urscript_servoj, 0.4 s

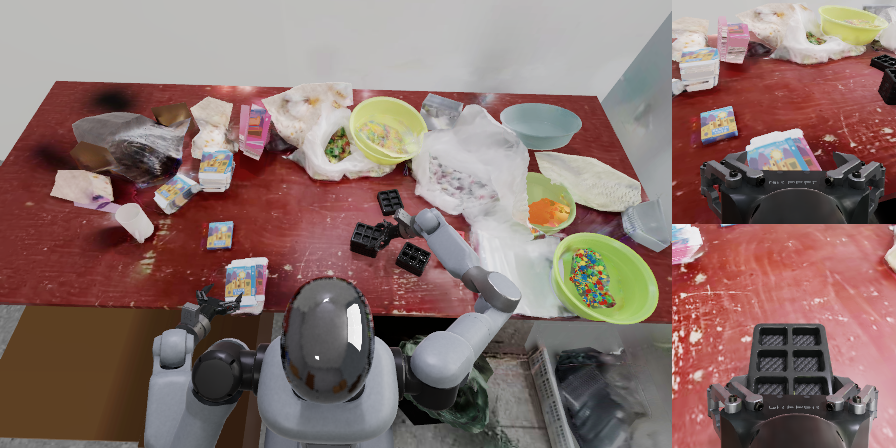R joints -11 50 -43 64 31 -16 -50, 593 -135 64, 21 63 -75, 95 -31 0, 93. L joints 128 -72 -75 -137 -28 30 30, 309 346 201, 81 -20 -56, -25 -97 -3, 102. Camera -142 -9 1359, 52 1 -85, 3 -100 1
servoj([-0.1863, 0.8782, -0.7517, 1.1098, 0.5473, -0.2741, -0.8773]) # right
rq_move(22) # right
servoj([2.2329, -1.2568, -1.3011, -2.3852, -0.4814, 0.5224, 0.5262]) # left
rq_move(0) # left

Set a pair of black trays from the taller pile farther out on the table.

servoj([-0.1336, 0.8786, -0.7412, 1.1250, 0.5572, -0.3236, -0.9099]) # right
rq_move(51) # right
